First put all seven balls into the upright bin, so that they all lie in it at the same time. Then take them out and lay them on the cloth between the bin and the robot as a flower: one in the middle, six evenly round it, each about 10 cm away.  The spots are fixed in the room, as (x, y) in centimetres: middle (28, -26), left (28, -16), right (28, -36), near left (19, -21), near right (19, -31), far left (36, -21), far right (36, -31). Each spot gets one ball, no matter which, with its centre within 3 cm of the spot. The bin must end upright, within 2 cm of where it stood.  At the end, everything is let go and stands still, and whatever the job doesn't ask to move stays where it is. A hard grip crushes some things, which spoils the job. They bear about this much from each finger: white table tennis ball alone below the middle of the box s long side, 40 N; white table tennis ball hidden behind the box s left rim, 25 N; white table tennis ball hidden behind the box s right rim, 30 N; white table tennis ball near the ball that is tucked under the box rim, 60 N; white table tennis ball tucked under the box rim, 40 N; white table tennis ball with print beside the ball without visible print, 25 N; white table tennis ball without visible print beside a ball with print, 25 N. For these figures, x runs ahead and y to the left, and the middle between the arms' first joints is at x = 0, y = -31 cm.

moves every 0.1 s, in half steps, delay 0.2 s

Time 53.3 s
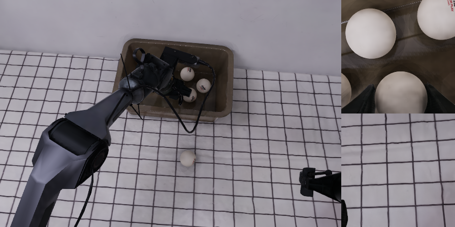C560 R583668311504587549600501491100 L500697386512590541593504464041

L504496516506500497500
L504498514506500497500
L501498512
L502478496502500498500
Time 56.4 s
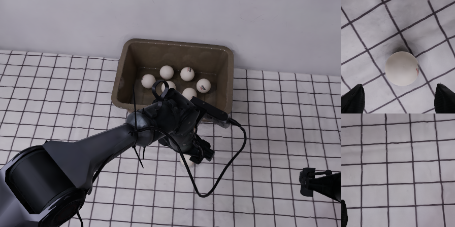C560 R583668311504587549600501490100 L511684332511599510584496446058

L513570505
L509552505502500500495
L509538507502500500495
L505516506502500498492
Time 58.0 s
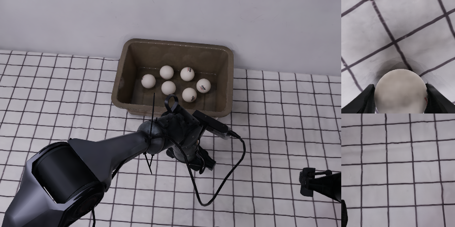C560 R583668311504587549600501490100 L513698333511599510584496446039

L498470500
L496492498
hold
hold
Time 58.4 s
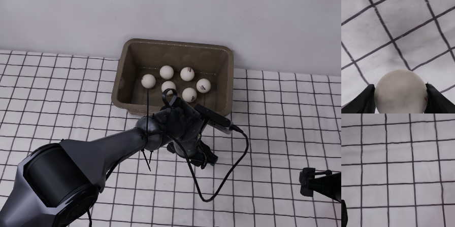C560 R583668311504587549600501490100 L514692333512599510584496446039

L495472507502498498500
L491444513504494496500
L475412545507484493500
L458392575509474491500
L441398605509464489500
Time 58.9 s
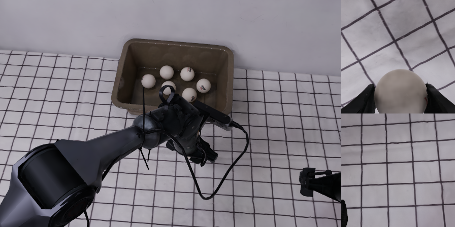C560 R583668311504587549600501490100 L513687334513599511585495447039

L433414620507460489500
L430446630507458491500
L430474634505458493500
L441534625500462496500
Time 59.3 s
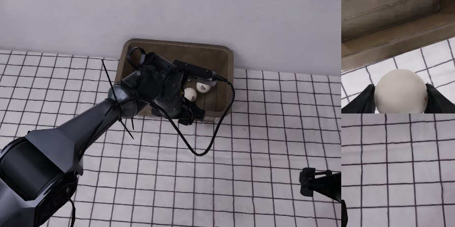C560 R583668311504587549600501490100 L505670352516597520592493463039

L450580612494468499500
L468612576490476501500
L483624546488484503500
L497608525490490503500
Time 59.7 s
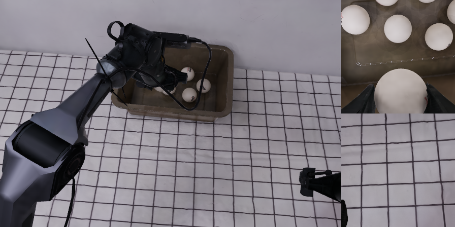C560 R583668311504587549600501490100 L495674372513596524598491482039

L506588519494494501500
L509560513
L509542511
L509528507
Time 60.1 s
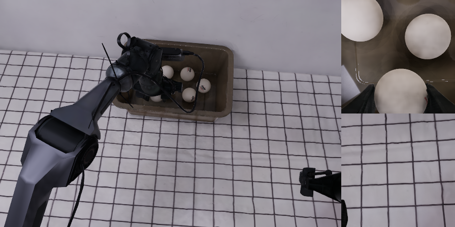C560 R583668311504587549600501490100 L493692375509598517599493488039

L507522505500498498500
L504518502500498498519
L504514502500498498519
L504508502500498498511
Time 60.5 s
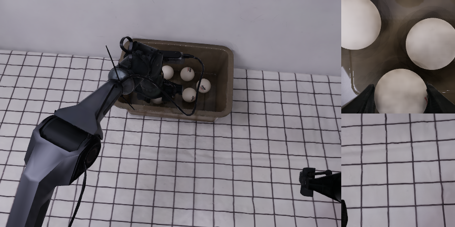C560 R583668311504587549600501490100 L493696376509598518599493488042

L504508502
L504508502
L504506502
L504486500502500500500
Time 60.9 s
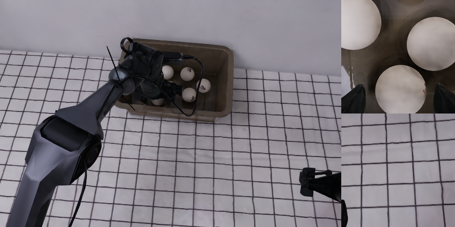C560 R583668311504587549600501490100 L493696376509598518599493488056

L504466498504502500500
L510434497510506501500
L516404498516512500500
L552400496524522501500
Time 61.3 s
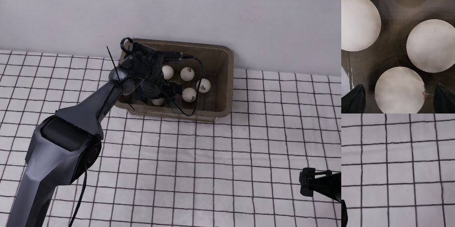C560 R583668311504587549600501490100 L494695377510598519599492488056

L582410497530530503500
L597448499528532503500
L597480503527530503500
L564508511518520502500
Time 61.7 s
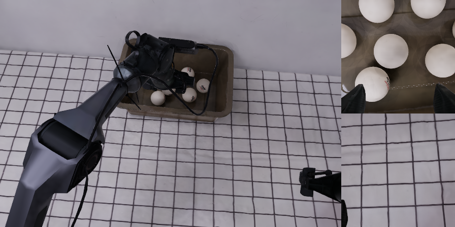C560 R583668311504587549600501490100 L503681377513595530597494478056

L532526515510512503500
L508520515506506503500
L499506512504504504500
L497494510
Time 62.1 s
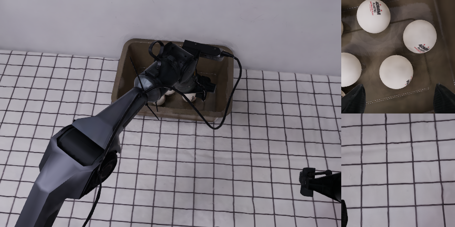C560 R583668311504587549600501490100 L514683376517592536594496467056

L499490508
L497492506
L494496505
L494498503
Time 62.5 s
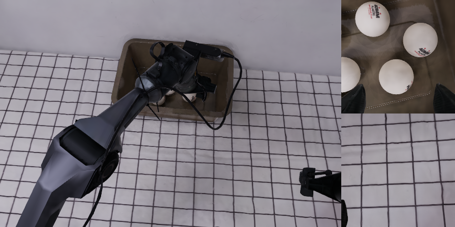C560 R583668311504587549600501490100 L515683377517592537594496466056

L496498502
hold
hold
hold
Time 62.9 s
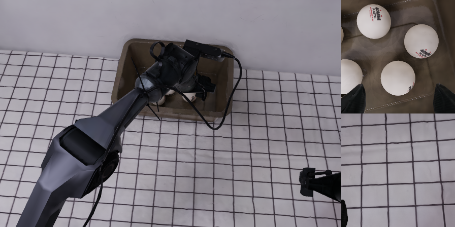C560 R583668311504587549600501490100 L515683378516591537594497465056

hold
hold
hold
hold
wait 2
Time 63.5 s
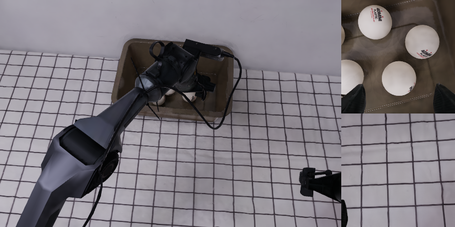C560 R583668311504587549600501490100 L514683378516591537594498465056

L499526508
L500552514502498500500
L502566520
L504568520
L506554513502498498496
L505540510
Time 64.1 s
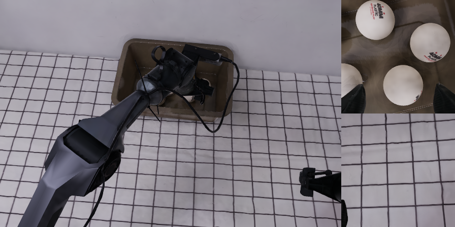C560 R583668311504587549600501490100 L514690380515592537594499465056

L507520505502498496492
L508510503502500496492
L506504501502500498492
L506502501502500498492
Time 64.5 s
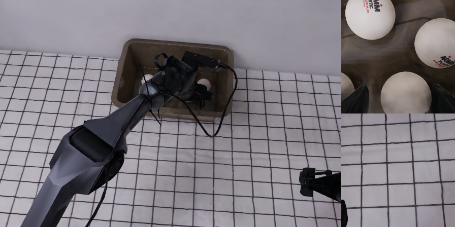C560 R583668311504587549600501490100 L514696381515592537594499465049

L506502501502500498492
L506502501502500498492
L506502501502500496492
L506502499500500498495
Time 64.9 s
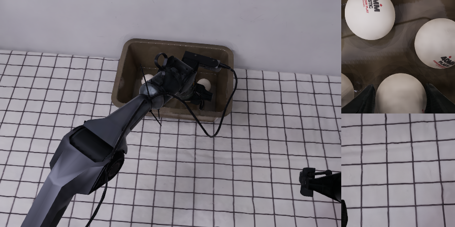C560 R583668311504587549600501490100 L514696381515591537594499465039

L504502498500498498495
L502474498500498498506
L502446496
L502450496
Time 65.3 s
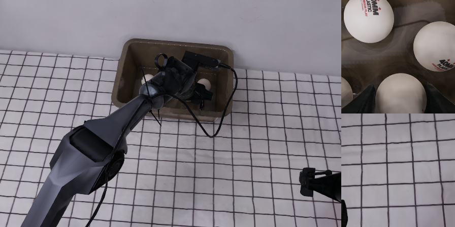C560 R583668311504587549600501490100 L515696381516591538594498465039

L502456498
L502472498
L500484496
L500488496
